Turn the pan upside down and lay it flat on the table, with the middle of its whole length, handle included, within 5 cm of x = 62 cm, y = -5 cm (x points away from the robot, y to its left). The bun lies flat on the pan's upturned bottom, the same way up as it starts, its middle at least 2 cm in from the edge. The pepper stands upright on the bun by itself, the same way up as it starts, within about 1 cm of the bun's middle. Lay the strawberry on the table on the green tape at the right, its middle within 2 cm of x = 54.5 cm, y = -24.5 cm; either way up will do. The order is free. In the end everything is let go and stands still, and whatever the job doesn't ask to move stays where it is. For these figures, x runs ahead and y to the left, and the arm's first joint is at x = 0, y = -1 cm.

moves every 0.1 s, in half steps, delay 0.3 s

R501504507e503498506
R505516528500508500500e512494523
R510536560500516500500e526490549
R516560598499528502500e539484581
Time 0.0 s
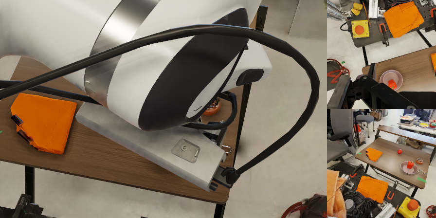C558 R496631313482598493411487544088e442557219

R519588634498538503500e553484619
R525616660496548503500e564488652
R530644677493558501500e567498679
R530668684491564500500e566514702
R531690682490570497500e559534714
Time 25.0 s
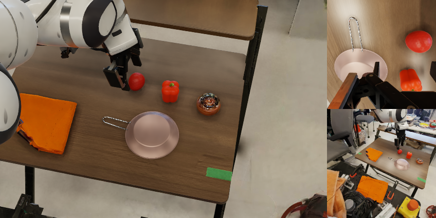C558 R483725412516599494534500594076e435607315

R481548510498496508500
R483540502
R488532498
R494528494
R496526491
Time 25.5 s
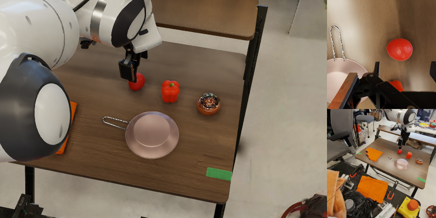C558 R484728419501600502533498594076e446611316

R498524492
R498518495
R500510496
R499506497
R500506496
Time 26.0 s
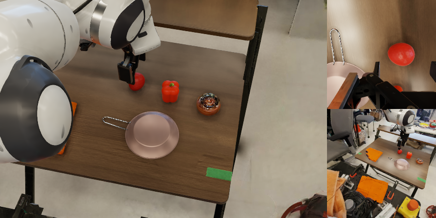C558 R483730419500600501532499595076e446613317

R498506495
R498508495
R498508495
R498508495
R498508495
R498506495
R500506496
R500504496
hold
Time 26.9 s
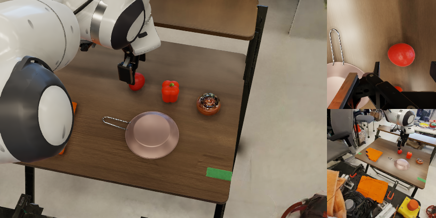C558 R483731419499600500532500595076e447614317

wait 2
R500522504
R501542510
R502562513
R502574513
R502568513
R502554513
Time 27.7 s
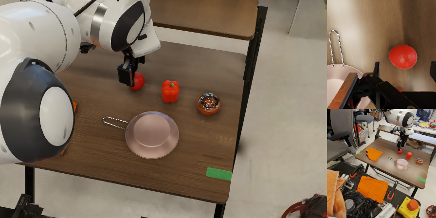C558 R483734419499600500532501595076e447616318

R503532515
R503514515
R503502515505502498460
R501498514504504497460
R500498512504504497460
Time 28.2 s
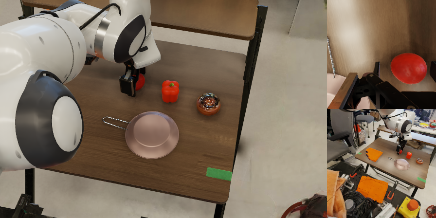C558 R483744419499600498531502595076e448624319

R500500509504504497460
R502502505503504499460
R500504504503504499460
R500504504503504499460
R500504504503504499460
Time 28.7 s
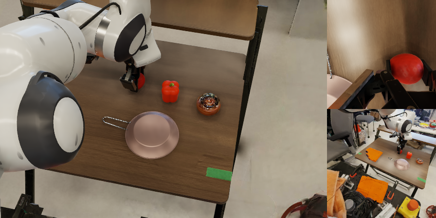C558 R483744420499600499531501595045e448625320

R500504504
R500504504
R500504504
R501504503
R502482501
R502462497
R513420480
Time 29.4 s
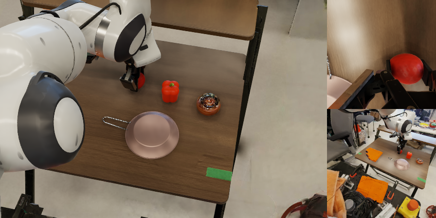C558 R483744421499600499532501595045e448625320

R523380463
R550366418
R569368376
R585402335494496499490
R589436312494494499490
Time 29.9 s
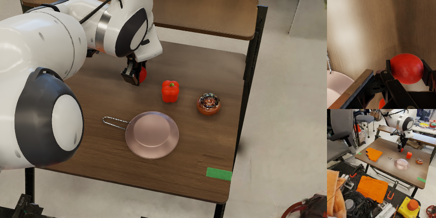C558 R485737422499600502534498594045e448620318

R588464302494494499490
R586478301496494500490
R585482302497494501490
R586478310499494502490
R581482318500494504490
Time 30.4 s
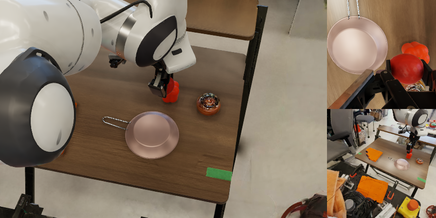C558 R504724400501600501535499594045e451599311

R578486328500496504490
R566510349503496504490
R557530369
R536552403503494502490
R519568433501494503490
